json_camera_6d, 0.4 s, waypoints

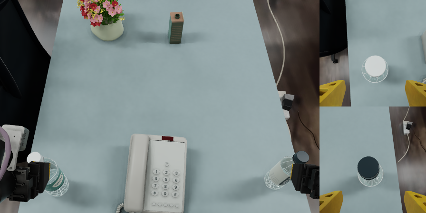R 347 141 665, -1 -19 98, 100 5 2, 65. L -279 121 611, 2 -15 99, 99 10 -1, 64. Camera 854, 4 -52 -86
{"right": {"position": [0.347, 0.141, 0.665], "rotation": [0.051, -0.981, -0.190, 0.999, 0.048, 0.018], "gripper": 0.065}, "left": {"position": [-0.279, 0.121, 0.611], "rotation": [0.099, -0.984, -0.147, 0.995, 0.101, -0.010], "gripper": 0.064}}

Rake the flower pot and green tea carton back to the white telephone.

{"right": {"position": [0.341, 0.135, 0.662], "rotation": [0.023, -0.974, -0.225, 0.999, 0.011, 0.053], "gripper": 0.064}, "left": {"position": [-0.277, 0.128, 0.611], "rotation": [0.010, -0.973, -0.229, 0.999, -0.001, 0.049], "gripper": 0.064}}
